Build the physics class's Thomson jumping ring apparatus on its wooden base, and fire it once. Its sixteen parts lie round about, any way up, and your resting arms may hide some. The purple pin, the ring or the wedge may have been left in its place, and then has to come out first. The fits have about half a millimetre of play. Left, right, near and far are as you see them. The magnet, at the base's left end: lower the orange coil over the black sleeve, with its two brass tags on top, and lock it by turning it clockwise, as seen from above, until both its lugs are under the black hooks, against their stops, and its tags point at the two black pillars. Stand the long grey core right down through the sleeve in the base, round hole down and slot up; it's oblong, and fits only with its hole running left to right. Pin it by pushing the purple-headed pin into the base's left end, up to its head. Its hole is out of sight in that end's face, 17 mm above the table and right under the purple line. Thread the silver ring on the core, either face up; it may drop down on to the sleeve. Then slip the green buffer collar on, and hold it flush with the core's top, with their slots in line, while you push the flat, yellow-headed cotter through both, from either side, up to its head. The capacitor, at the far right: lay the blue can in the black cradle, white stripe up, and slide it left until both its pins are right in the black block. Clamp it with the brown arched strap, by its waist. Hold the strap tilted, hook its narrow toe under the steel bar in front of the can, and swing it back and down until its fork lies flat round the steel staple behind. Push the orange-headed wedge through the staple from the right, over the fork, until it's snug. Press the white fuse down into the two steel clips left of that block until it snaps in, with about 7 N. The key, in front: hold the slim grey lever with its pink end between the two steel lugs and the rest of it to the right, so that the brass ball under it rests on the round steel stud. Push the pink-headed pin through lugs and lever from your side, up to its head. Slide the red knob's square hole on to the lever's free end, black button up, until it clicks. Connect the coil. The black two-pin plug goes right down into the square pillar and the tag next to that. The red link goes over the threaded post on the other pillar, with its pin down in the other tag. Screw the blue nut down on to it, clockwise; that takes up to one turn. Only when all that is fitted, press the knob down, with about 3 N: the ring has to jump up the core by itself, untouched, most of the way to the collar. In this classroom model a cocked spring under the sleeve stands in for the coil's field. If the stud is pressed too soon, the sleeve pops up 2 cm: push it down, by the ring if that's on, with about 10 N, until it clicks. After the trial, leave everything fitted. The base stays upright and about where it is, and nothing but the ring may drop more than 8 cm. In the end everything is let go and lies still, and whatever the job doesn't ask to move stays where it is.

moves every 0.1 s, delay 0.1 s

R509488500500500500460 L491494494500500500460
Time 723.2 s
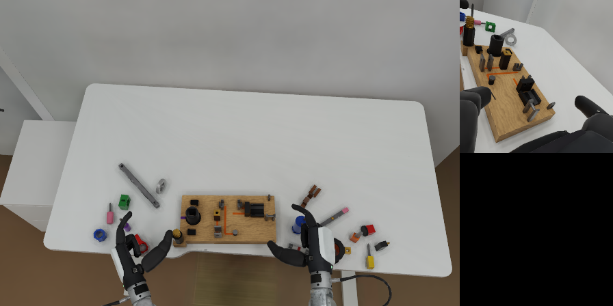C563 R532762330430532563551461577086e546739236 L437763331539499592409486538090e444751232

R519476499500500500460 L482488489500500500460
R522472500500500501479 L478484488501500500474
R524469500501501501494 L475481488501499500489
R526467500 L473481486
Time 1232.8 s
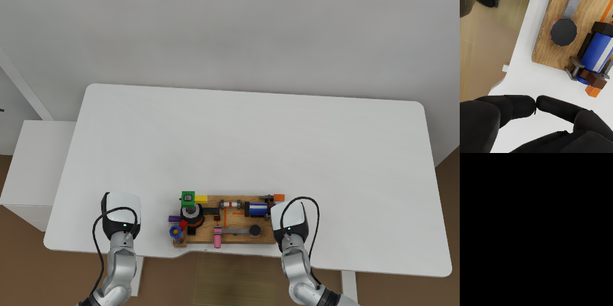C563 R534765328517598513473492596000e561724263 L422755336463586534518471594021e409728260

R535477507514509492500
R535477508514509492500
R534478507513509493500
R532479506512509493500
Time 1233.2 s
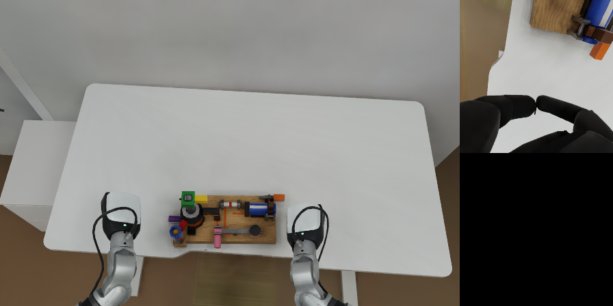C563 R545761328527594521482483597000e563722259 L422755336463586534518471594021e409728260

R525481506511507494500
R521483506510505494500
R520485505508505495500
R519486505507504495500
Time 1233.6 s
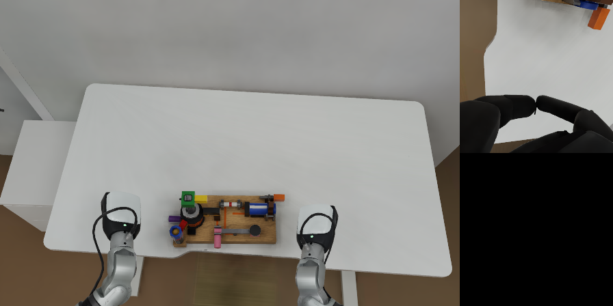C563 R552758328533591526488477597000e563721256 L422755336463586534518471594021e409728260

R517487505507504496500
R515488504506503496500
R514488504506503496500
R514488504506503496500e500502495
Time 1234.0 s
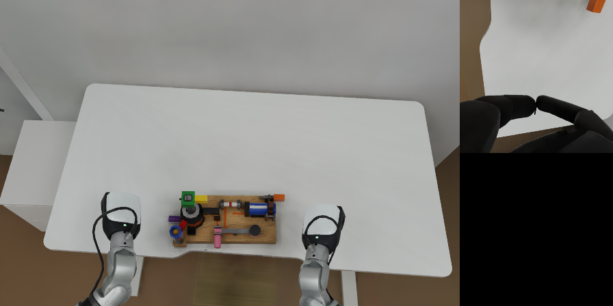C563 R555757328535589527490474596000e564721255 L422755336463586534518471594021e409728260

R514488504506503496500e499502495
R511488504505502496500
R508489504504501496500
R506491503504501497500
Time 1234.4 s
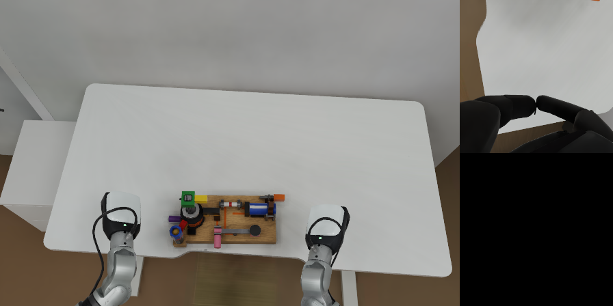C563 R557756328537588529492472596000e563722254 L422755336463586534518471594021e409728260

R506492503503501497500
R506493503503501497500
R505493502503501498500
R504493503503500498500
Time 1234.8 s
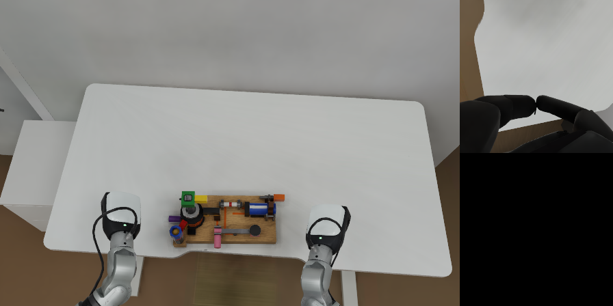C563 R558755329539587530492471595000e563721254 L422755336463586534518471594021e409728260

R502496502
R501497501
hold
hold
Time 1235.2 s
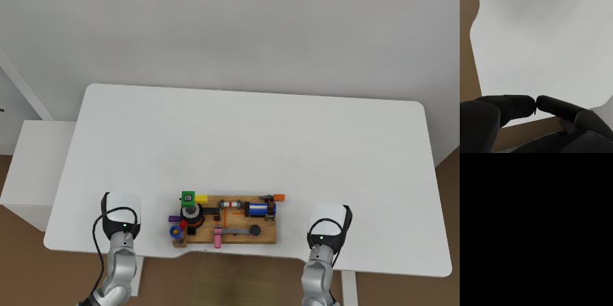C563 R559754329540586531492470595000e563721253 L422755336463586534518471594021e409728260

hold
hold
hold
R500500500499500500540 L500500500500500500540
R500501500499500500540 L500500500500500500540
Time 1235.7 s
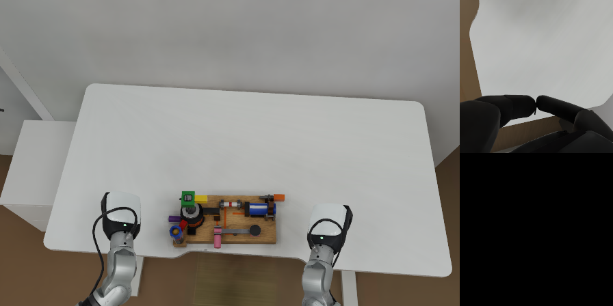C563 R559754329540586531492469595014e564721253 L422755336463586534518471594039e409728260

R499501500499500500540 L500500500501500500536
R499501500500501501540 L500500500500500500522
R499501500500501501534 L500500500501500500511
R500500500500500500518
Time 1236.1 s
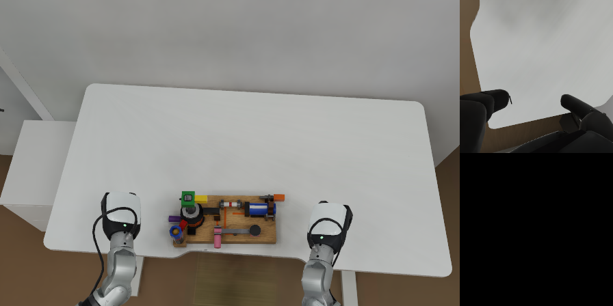C563 R559754329540587531493470595069e564721254 L422755336463586534518471594072e409728260

R500500500500500499507
hold
hold
hold
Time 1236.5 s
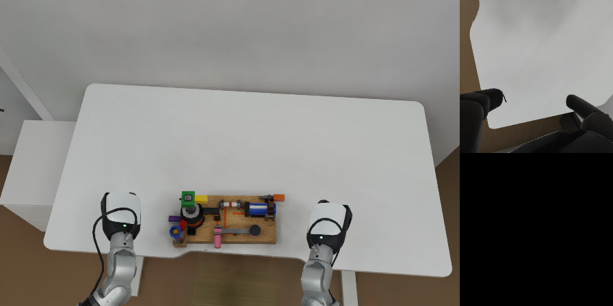C563 R559754329540586531492470595073e563721254 L422755336463586535518470594072e409728259

hold
hold
hold
hold
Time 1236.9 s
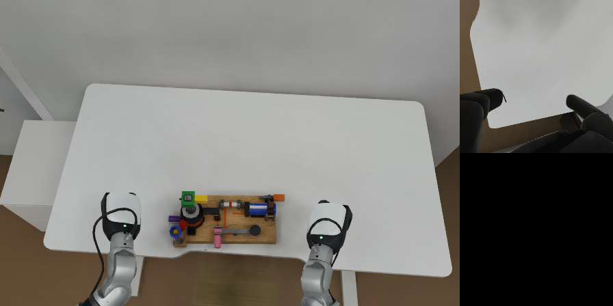C563 R559754329540586531492470595073e563721254 L422755336463586535518470594072e409728259

hold
hold
hold
hold
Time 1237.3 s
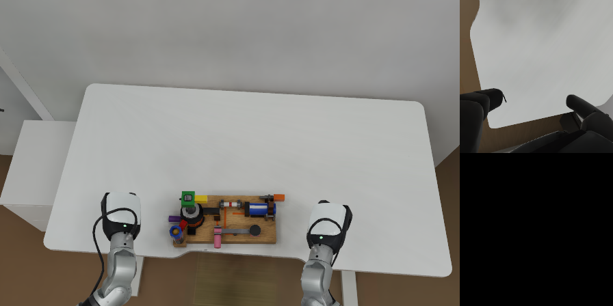C563 R559754329540586531492470595073e563721254 L422755336463586535518470594073e409728259

hold
hold
hold
hold
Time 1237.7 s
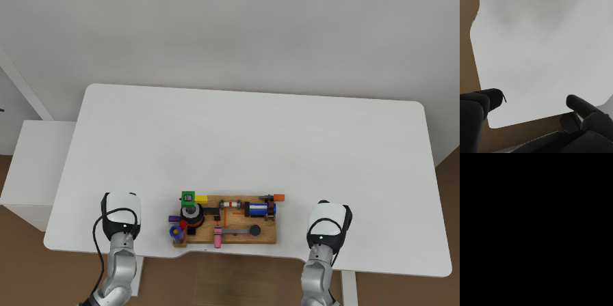C563 R559754329540586531492470595073e563721254 L422755336463586535518470594073e409728259

done
